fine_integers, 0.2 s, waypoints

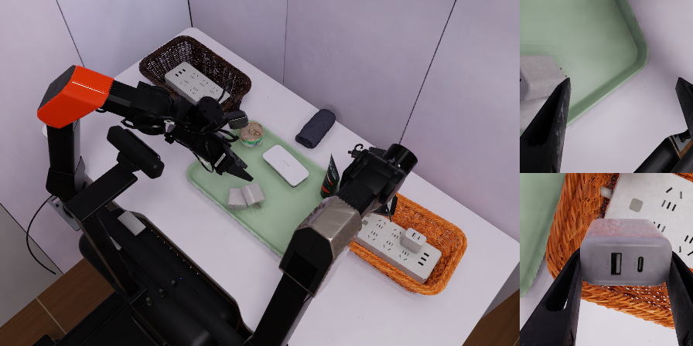R 388 -294 158, 34 16 -93, 45 -90 1, 47. L 267 -49 177, 37 -67 -64, -46 -73 50, 65. Camera -163 -492 1115, 40 37 -84, 68 -74 0
38828,-29416,15819,-29279,-6898,-5722,4741,26655,-4944,17671,23359,-4225,6942,6533

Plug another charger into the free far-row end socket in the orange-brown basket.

40888,-30918,14319,-30230,-3480,-5511,207,26773,-2118,16671,23635,-7584,8563,6622
